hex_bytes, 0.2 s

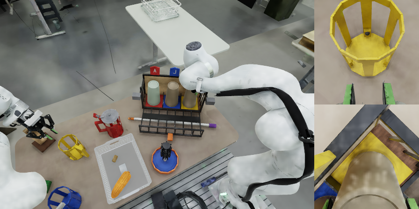R 210 787 696, 16 98 13, 65 0 -76, 70. L -530 803 402, 57 78 -24, -39 -1 -92, 31. Camera 943, 0 80 60, 100 0 0

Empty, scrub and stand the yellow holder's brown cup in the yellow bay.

8018027FB8008008009528008008007FB7FD7FEA09
